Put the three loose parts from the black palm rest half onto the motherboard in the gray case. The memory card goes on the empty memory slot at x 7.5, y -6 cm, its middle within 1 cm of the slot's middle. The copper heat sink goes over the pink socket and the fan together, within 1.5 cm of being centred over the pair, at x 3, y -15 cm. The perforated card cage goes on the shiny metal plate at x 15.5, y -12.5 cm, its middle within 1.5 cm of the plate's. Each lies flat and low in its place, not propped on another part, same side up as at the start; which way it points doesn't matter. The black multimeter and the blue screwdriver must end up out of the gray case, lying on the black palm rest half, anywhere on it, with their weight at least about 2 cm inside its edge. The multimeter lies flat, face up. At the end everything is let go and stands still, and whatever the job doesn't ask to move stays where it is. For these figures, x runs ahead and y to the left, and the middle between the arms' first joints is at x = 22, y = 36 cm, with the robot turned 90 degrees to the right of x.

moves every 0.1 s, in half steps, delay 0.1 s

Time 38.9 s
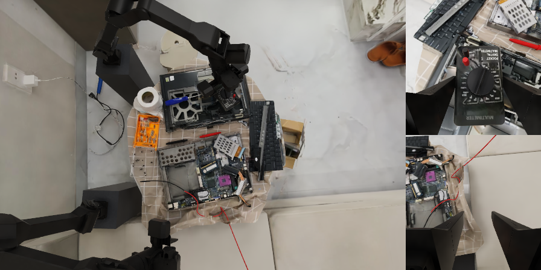C581 R482668190551586498497499400041 L525697321528586458416501446065

L516504528
L506500508
hold
hold
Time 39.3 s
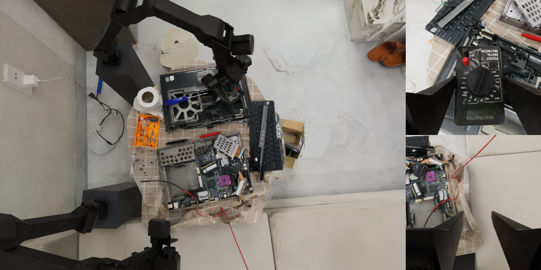C581 R482668190551586498497499400041 L528698326529586459417501444065

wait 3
L500510500500498500490
L500520500
L502526502500498498490
L502526502
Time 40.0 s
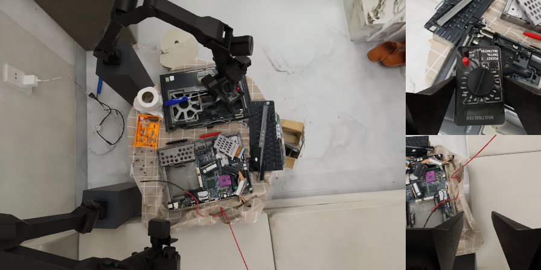C581 R482668190551586498497499400041 L528701326529586459417501444065

L502518500
L500512500
L500506500500500500522
L500504500500498500522
